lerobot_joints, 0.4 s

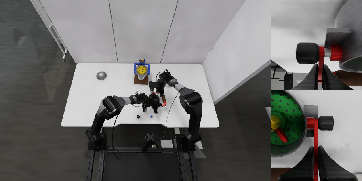R joints 25 119 -86 2 61 -73, 364 -128 69, -1 7 -100, 100 10 0, 5. L joints -53 119 -72 -75 23 -82, 246 -140 67, 6 -71 -70, 100 10 -1, 5. Camera -151 46 1043, 47 0 -88, 2 -100 1
{"right_j1.pos": 25.1, "right_j2.pos": 119.1, "right_j3.pos": -85.6, "right_j4.pos": 1.5, "right_j5.pos": 61.1, "right_j6.pos": -72.6, "right_grip.pos": 5, "left_j1.pos": -52.8, "left_j2.pos": 119.2, "left_j3.pos": -72.0, "left_j4.pos": -74.7, "left_j5.pos": 23.1, "left_j6.pos": -81.7, "left_grip.pos": 5}

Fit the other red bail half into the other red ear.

{"right_j1.pos": 25.1, "right_j2.pos": 119.1, "right_j3.pos": -85.6, "right_j4.pos": 1.5, "right_j5.pos": 61.0, "right_j6.pos": -72.5, "right_grip.pos": 0, "left_j1.pos": -52.6, "left_j2.pos": 119.3, "left_j3.pos": -72.2, "left_j4.pos": -74.6, "left_j5.pos": 23.1, "left_j6.pos": -81.7, "left_grip.pos": 0}
